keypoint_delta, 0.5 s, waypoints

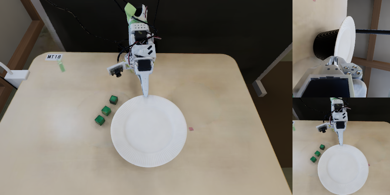R 13 341 233, 11 41 -91, 5 -91 -41, 2. Camera 456, 3 84 54, 100 -4 0

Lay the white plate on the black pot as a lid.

R499501500498496498498505502
